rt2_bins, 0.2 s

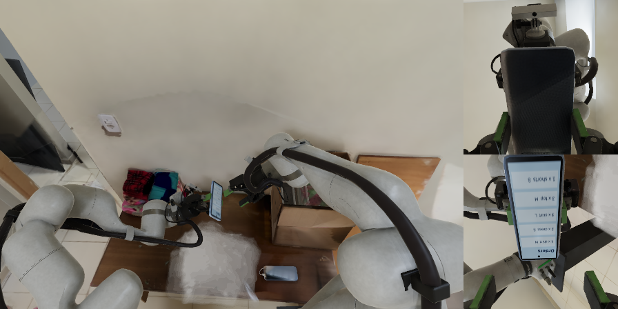R 371 -50 491, -22 79 -57, 3 -58 -81, 90. L 403 17 445, -7 -81 58, -3 58 81, 63. Camera -121 -64 1273, 68 1 -73, -2 -100 -3

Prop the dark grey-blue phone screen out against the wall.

0 126 137 122 128 128 128 0 128 128 128 128 128 128 189
